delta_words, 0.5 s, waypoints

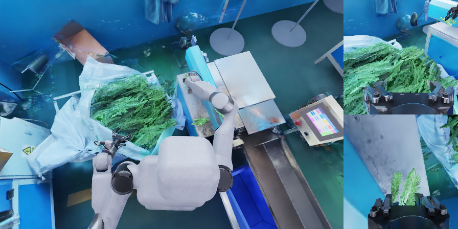R 150 1224 733, -1 83 56, -100 0 -2, 45. L -310 1132 277, 23 60 77, 96 1 -29, 88. Camera 1898, 1 95 33, 100 -1 0

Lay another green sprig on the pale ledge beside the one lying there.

R right 12 down 3 near 90 tipnear 1 ccw 33 tipright 5 close 45
